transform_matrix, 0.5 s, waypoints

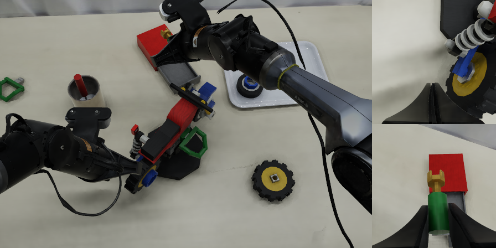R 476 -4 184, 61 35 -71, 50 -86 1, 19. L 239 127 100, 18 -27 -95, -22 -95 23, 0. Camera -6 20 737, 47 -5 -88, -4 -100 4
right matrix: 0.611 0.504 0.610 0.476 0.367 -0.863 0.346 -0.004 0.701 0.012 -0.713 0.184; gripper: 0.019
left matrix: 0.958 -0.222 0.183 0.239 -0.168 -0.949 -0.268 0.127 0.233 0.226 -0.946 0.100; gripper: 0.000

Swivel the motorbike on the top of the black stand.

right matrix: 0.679 0.484 0.552 0.498 0.383 -0.875 0.296 -0.010 0.627 0.010 -0.779 0.150; gripper: 0.000
left matrix: 0.955 -0.243 0.173 0.235 -0.191 -0.944 -0.270 0.125 0.229 0.225 -0.947 0.089
